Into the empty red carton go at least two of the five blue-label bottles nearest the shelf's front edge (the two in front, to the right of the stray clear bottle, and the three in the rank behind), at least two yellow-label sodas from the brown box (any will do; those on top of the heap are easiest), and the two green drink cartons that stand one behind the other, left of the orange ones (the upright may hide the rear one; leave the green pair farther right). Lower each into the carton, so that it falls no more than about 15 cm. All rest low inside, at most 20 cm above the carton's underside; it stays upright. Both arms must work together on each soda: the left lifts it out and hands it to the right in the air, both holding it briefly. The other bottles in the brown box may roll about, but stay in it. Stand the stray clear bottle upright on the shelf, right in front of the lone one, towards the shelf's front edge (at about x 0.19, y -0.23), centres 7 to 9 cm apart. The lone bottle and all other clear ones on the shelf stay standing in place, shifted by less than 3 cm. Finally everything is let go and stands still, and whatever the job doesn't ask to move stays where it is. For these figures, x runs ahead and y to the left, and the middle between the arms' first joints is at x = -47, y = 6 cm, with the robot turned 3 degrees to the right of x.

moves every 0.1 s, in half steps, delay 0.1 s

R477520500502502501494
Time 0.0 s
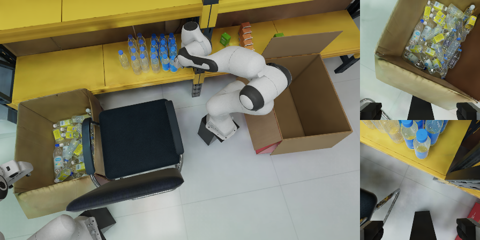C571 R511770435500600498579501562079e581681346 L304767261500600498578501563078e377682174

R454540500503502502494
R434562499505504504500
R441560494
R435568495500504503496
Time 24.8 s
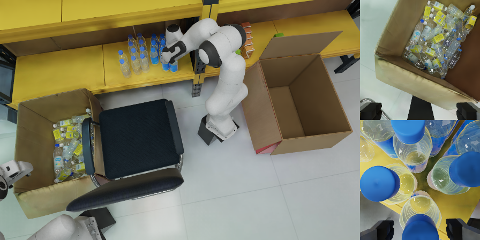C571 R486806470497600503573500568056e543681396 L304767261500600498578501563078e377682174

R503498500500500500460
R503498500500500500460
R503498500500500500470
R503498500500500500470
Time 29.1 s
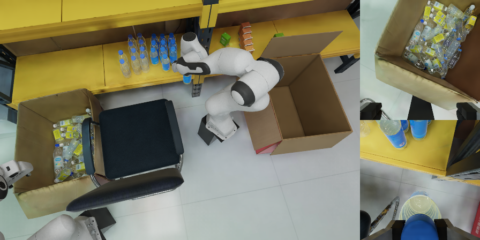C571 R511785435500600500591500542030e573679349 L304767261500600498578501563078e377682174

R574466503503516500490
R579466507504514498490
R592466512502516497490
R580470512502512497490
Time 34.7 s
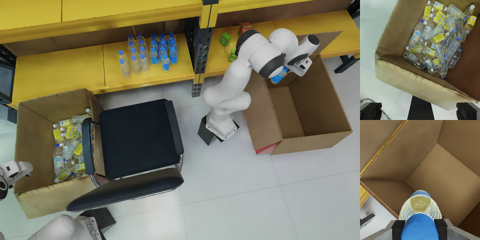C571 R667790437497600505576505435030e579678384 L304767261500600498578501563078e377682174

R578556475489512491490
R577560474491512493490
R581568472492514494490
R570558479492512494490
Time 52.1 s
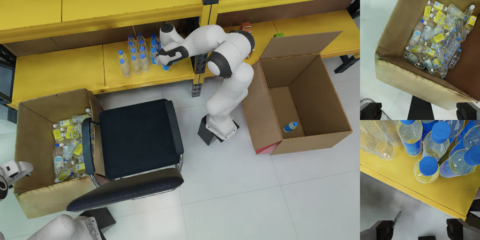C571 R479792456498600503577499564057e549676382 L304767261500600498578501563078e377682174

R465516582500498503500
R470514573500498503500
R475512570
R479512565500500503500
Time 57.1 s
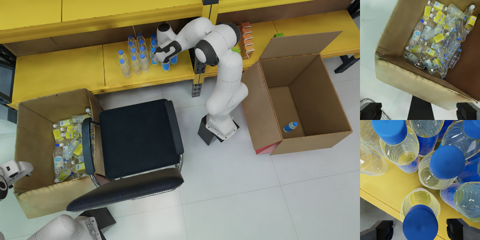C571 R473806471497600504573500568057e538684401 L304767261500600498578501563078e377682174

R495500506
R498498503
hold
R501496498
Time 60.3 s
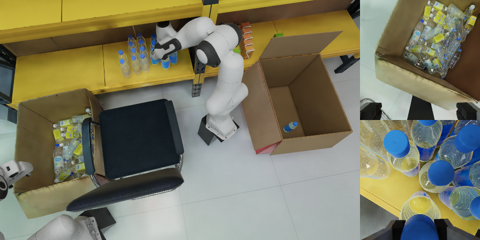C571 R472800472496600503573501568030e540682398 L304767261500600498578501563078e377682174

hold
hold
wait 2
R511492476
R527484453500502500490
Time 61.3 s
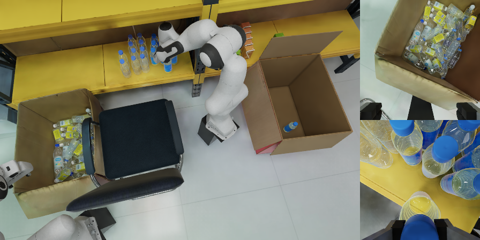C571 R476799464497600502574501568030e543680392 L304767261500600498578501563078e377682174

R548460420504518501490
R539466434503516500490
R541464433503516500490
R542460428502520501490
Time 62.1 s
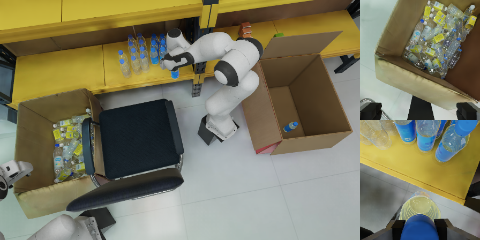C571 R490790445498600502582501557030e557675370 L304767261500600498578501563078e377682174

R564456441502524501490
R553462453503520502490
R561460464503520502490
R572460473502522501490
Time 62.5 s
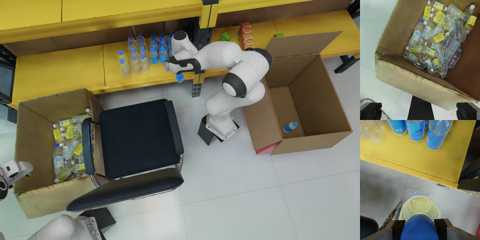C571 R498786438499600502587500549030e564676357 L304767261500600498578501563078e377682174

R583460479502524501490
R570466486502520501490
R573466494503520502490
R578468498502520501490
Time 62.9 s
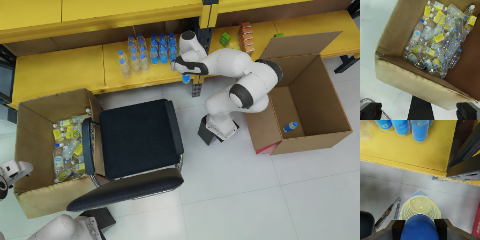C571 R509783435500600501591500541030e572679347 L304767261500600498578501563078e377682174

R589466504503520500490
R573470507503516500490
R580470512504514498490
R587472516504512495490
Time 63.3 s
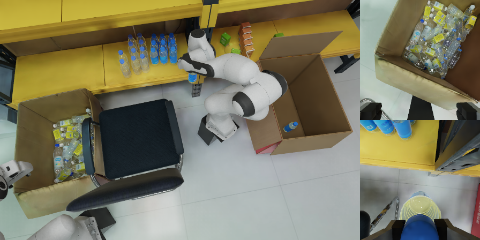C571 R520780434498600499595502532030e575683338 L304767261500600498578501563078e377682174

R598472519504514495490
R582474516504510495490
R583474518505512497490
R588474518505512497490
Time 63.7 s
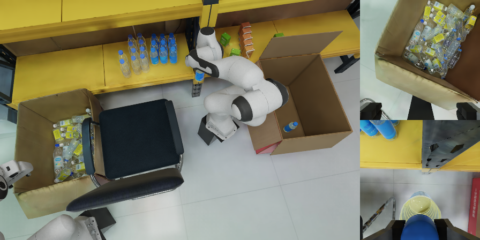C571 R532778436499600498597502525030e576686332 L304767261500600498578501563078e377682174

R599474520504514495490
R583478518504510495490
R586478517505512494490
R589478517505512494490
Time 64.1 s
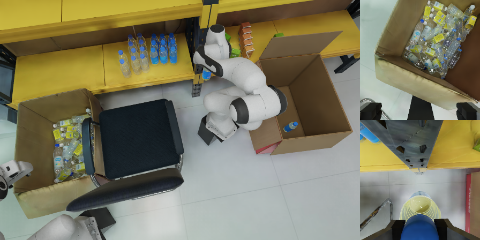C571 R543776438498600498598502518030e574688328 L304767261500600498578501563078e377682174

R599478520505514494490
R584478516504512495490
R588478518504512495490
R592476519504514495490
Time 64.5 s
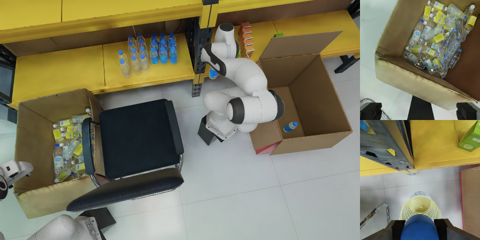C571 R555775440499600499599502510030e571689326 L304767261500600498578501563078e377682174

R601474524504516495490
R587474523502512494490
R589476522502512494490
R594478526501514493490
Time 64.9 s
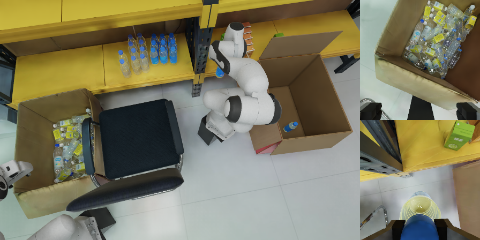C571 R566774441498600501600502503030e569689325 L304767261500600498578501563078e377682174

R606478528501516493490
R593482528499512492490
R598486532498512493490
R602490535496514492490
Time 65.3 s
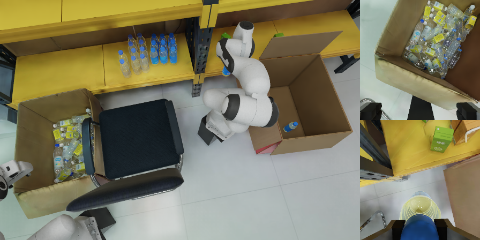C571 R577771442497600503600503496030e566689325 L304767261500600498578501563078e377682174

R613492538496516492490
R598494537495514491490
R603496541496514492490
R607498542497514490490
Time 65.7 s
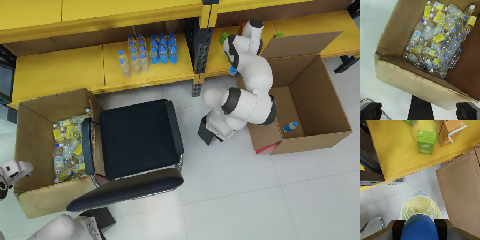C571 R589770444497600503599503488030e565686329 L304767261500600498578501563078e377682174

R619498543497516490490
R605498538496512489490
R609500536496514489490
R612504536496516489490
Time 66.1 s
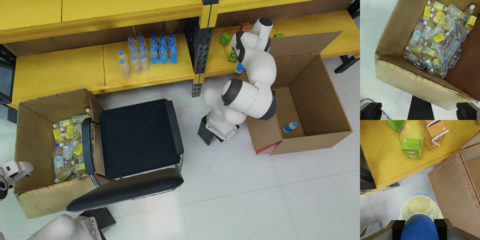C571 R600769447497600504598504481030e565683335 L304767261500600498578501563078e377682174

R623504534496518489490
R609506530496514489490
R613510528496514489490
R616512528496514489490
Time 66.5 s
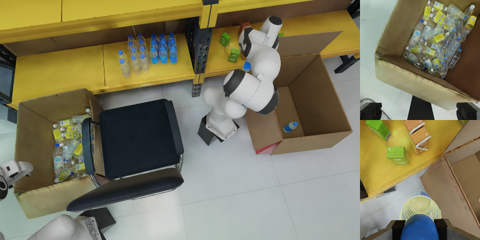C571 R612769449497600505596504473030e567680342 L304767261500600498578501563078e377682174

R624514527495516491490
R608512525493514489490
R609518523493516489490
R612522523495518491490
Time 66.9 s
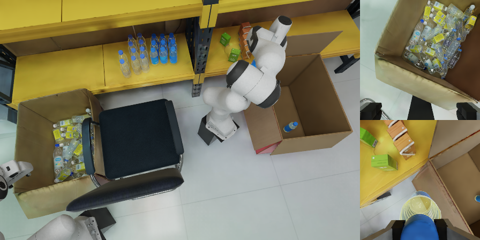C571 R624770450498600505594504466030e569678349 L304767261500600498578501563078e377682174

R622526520495518491490
R605522519495516493490
R607528516495516493490
R608532515495518493490
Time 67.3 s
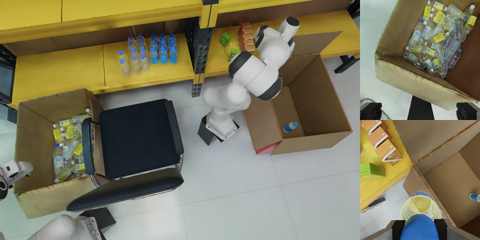C571 R636772450499600505591502458030e571676357 L304767261500600498578501563078e377682174

R615538512495520493490
R601534511495516493490
R602540507495516493490
R603546502495518493490
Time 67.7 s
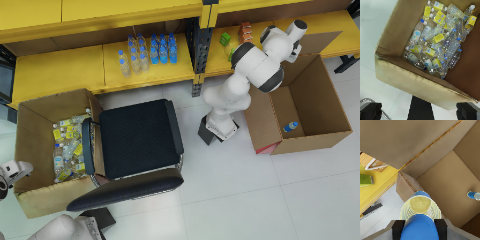C571 R647776449499600505587503451030e574676366 L304767261500600498578501563078e377682174

R609552497493518492490
R597544497492514491490
R595550493492514491490 L499524517500506497500
R593556492492516491490 L497550533501514496500
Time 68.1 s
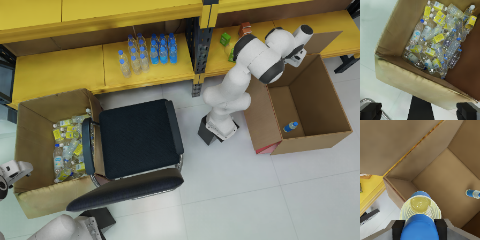C571 R657783447498600505583504444030e576676377 L304767261500600498578501563078e377681175

R596562485493516492490 L494574549501520493500
R588554486492512491490 L494574549499518492500
R589558481491512493490 L494582556499518489500
R587562480491514493490 L491586562500520487500
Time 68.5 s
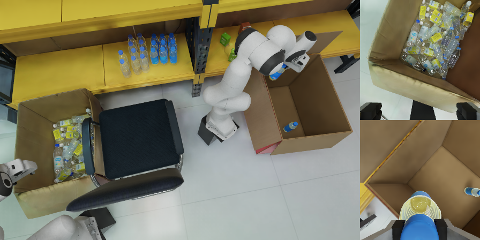C571 R665790444498600505578505438030e579678387 L304774265500600498583501556078e372679179

R590568477491514493490 L491588567500522487500
R581558482490510490490 L490572558502518488500
R581562482490510490490 L487572561499518489494
R581566482492512491490 L486574566500520490494
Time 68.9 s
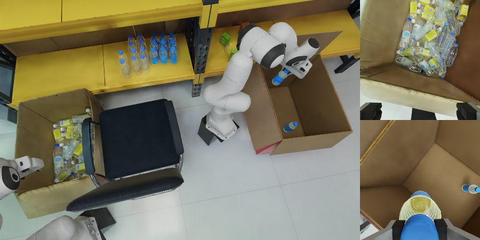C571 R673799439497600504574505433030e583682396 L304786272504600498588498548075e363676190

R583572479493512492490 L485582570500522490500
R576562481492510494490 L487572561500518490500
R579564478491510493490 L486578563499518489500
R580566479492510491490 L485582564500518490500
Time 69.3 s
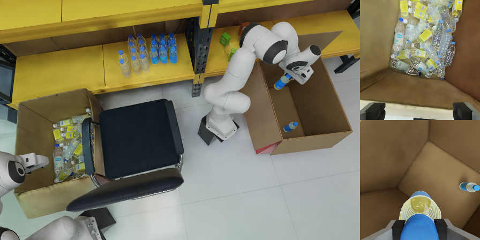C571 R680807435497600504569505428030e589687404 L303795278507600497592495539070e354675202

R586572476493510492490 L484588569500520490500
R575562480493508492490 L486576560501516493500
R577566477492508494490e552566557 L484580562499518492500
R578570475493510492490e555570554 L485584564501518493500
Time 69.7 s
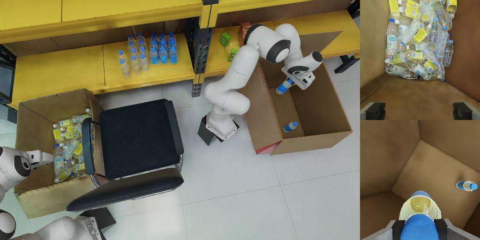C571 R687816430497600504564505424030e596693409 L302805285510599496595492530070e346677214

R582576473493510492490 L486590568501520493500
R573566479492508491490 L488578560499516494500
R574570477492508491490 L491582562499518494496
R576572476493508492490 L492586565501520496500
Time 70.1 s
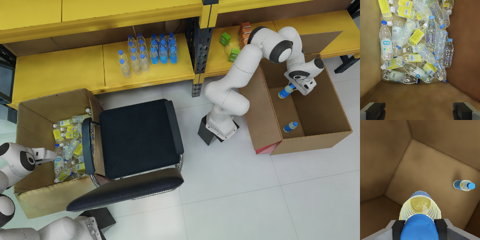C571 R693824425498600504559504420030e602700413 L301815291512599494597490521070e339681226

R579576471493510492490 L491592569502522494500
R571566475493508492490 L491580559502518494500
R574570472493508492490 L490586561502516494500
R574574472493508492490 L489590563504518495500
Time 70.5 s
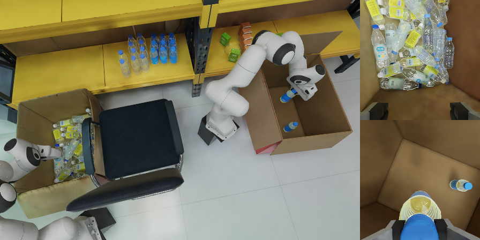C571 R700833421498600504554504416030e610708415 L300826297513599492599488512064e333687236

R578578470495508491490 L489596565505520497500
R568568475495506491490 L491584557504516498500
R568574475495506491490 L489588555504516498500
R568578475493506492490 L488592557506518499500
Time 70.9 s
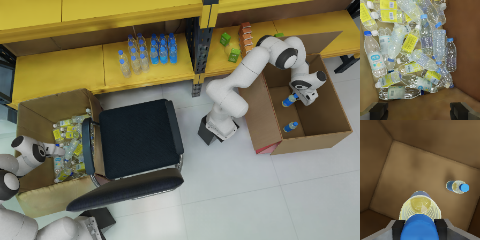C571 R707842416499600504549504413030e617716415 L300836304514599492599486503064e328695246

R571586472493506492490 L488598560506522502500
R564574477493504492490 L489584553504518501500
R561580477493506492490 L490590551505520504500
R560586479496506492490 L489594553506522505500
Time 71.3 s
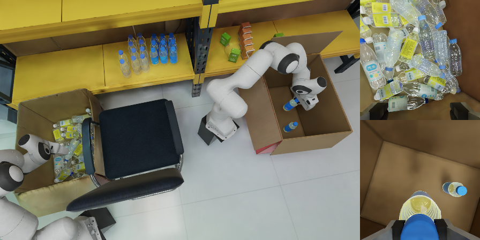C571 R713851411500600504545504411030e623725414 L299847309513599493599486495064e324703253

R561594477496506492490 L489600555506524505500
R555582482493504492490 L491588549505520504500
R552586483493504492490 L491592549506520505500
R550592486493504492490 L492596552508520506500
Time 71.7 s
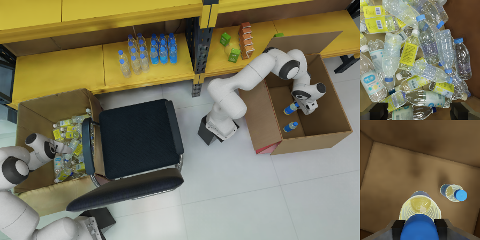C571 R718862407500600505542504409030e628734411 L298858314511599494598488485064e321713260

R551600487493506492490 L491602554508522506500
R544588489493506492490 L492588545506518505500
R542594490493504492490 L491594547505520507500
R539598493493504492490 L490596548507520508500
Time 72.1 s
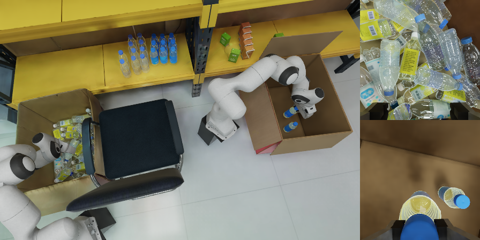C571 R721873404501600504539504408030e632745409 L298869319509599495597490477064e319724265

R538602494495504493490 L490600551507522511500
R534590496495502493490 L490590545505520509500
R530586498495500493490 L489586540505518509500
R526578503493500492490 L489576537505516509500
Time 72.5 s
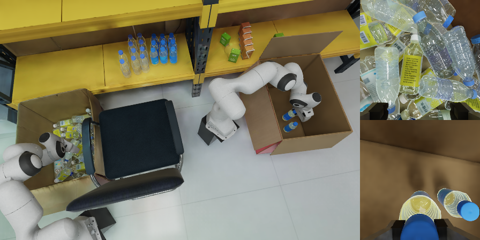C571 R724884403501600504537504407030e634756407 L298881324507600497595493469064e319734269

R523570506495500493490 L487566533505516509500
R519562508495500493490e501572480 L488558531505514509500
R518554506495498493490e501562480 L489550527504512508500
R516546502493498492490 L490544525504510508500
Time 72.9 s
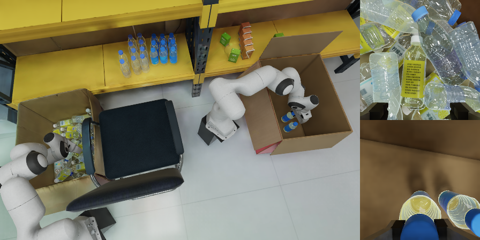C571 R725892403502600505536504407030e635765404 L298888327504600498593495464064e320742271

R516540500492496494490 L490540523504510508500
R513538500489496494490 L491536521505510507500
R512538502488496496490 L491536518505510507500
R510540503488496496490 L491536518505510507500
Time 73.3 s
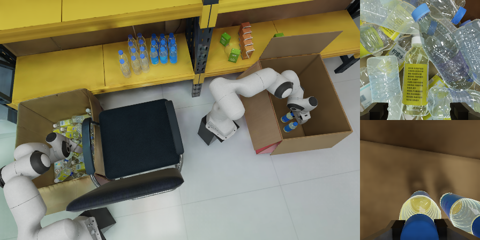C571 R726895403503600506535505406030e636768402 L298892329503600498592497462064e320746272

R509536502490496497490 L492532517503508505500
R508530499490494497490e498536486 L493526515503508505500
R508524499490494497490 L492522514503506505500
R508520499491494495490 L493518512503506505500
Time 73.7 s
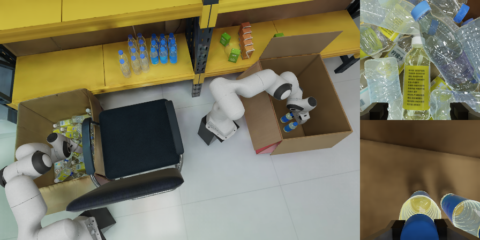C571 R726898403503600506535505406030e635771401 L298894330502600499592497460064e320749273

R508518499491496495490 L493516512502506504500
R506518499491496495490 L494516511502506504500
R503518502491496495490 L494514508502504504500
R502514501494496498490 L495512506
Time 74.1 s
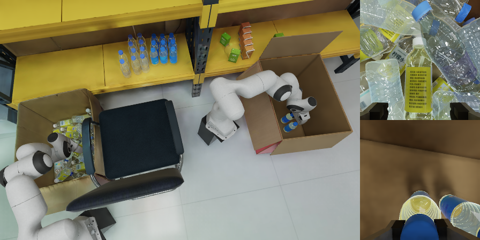C571 R727899402504600504535503406030e636772400 L297895330501600500591499459064e320750273

R502510501 L498508503
hold
hold
L500496500
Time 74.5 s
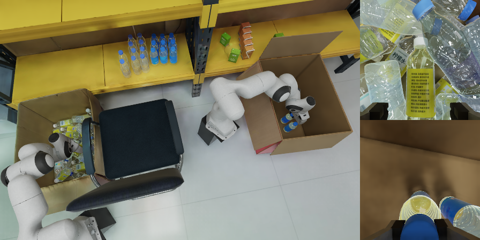C571 R727900403505600503536501407030e635774400 L297897331500600500591500458064e321752273

R498498496 L500494500
R498498496 L501496498
R498498496 L501496498
R498498496 L501496498
R498498496 L501496498
R498498496 L501496498
L501496498
L501496498
L501496498
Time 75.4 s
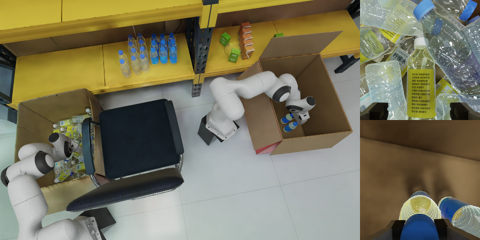C571 R728900403505600502537500407030e635775400 L297897331500600500591500458064e321752273

L501496498
R496498502500500500519 L505512504
R496498502500500500519 L508528509
R497498500500500500518 L512542514
R496498502 L513556518
R493468502 L512560520
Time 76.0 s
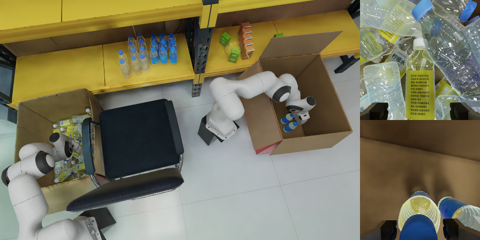C571 R728900402505600502537500407048e635774400 L297898332500600501591500458064e321753274

R489440504499498502500 L509558520
R485412503 L506554518
R482418503e505398519 L503542515
R470412502499496504500e502388520 L500538513
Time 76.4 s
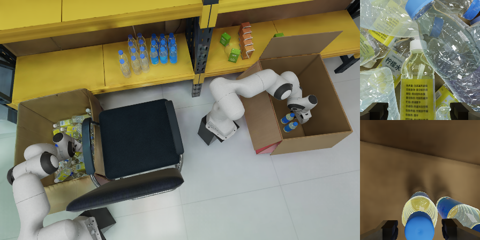C571 R728894403505600501536499407047e636768402 L299904333500600501590500457064e322759274

R460412502499494507500 L498538509
R453408504499492507500 L499540507
R457426506499492507500 L499536507
R451422510500492510500 L501538506
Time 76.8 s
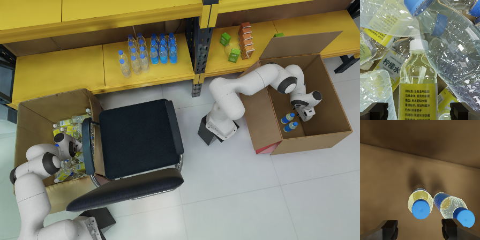C571 R726882403503600500537499407047e635755404 L299907334500600501590500457064e323763274

R447420509498490512500 L501538506
R444412506497488513500 L501538506
R452426503497490510500 L501534506
R448422505497490510500 L499534507
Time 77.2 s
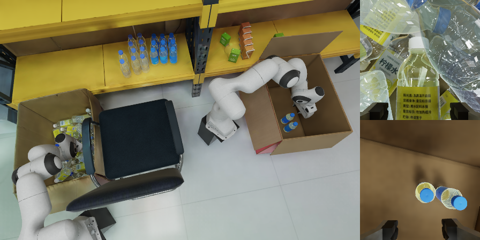C571 R722871405500600499540499408047e633743407 L299910334500600501590500457064e323766274

R442420505496488512500 L499538504
R438414507496486515500 L500542503
R447428506498488512500 L499540502
R444426509498488512500 L500540500
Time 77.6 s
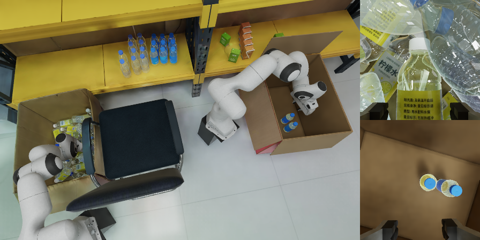C571 R716860406495600497543499410047e629732409 L299911335500600501590500457064e323768274

R440424508496486512500 L500540500
R437422509494486513500 L499536502
R445432508496488512500 L500532503
R450438509497490510500 L500528503
